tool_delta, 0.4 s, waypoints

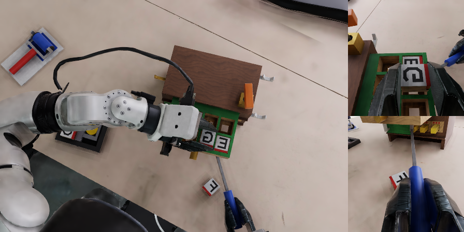R 110 785 -19, -29 22 93, 96 11 27, 16. L 61 697 97, 88 43 -22, -24 0 -97, 27. Camera 832, 0 98 19, 100 0 0

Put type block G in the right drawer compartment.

R500500500500500500484 L494499501500500500473
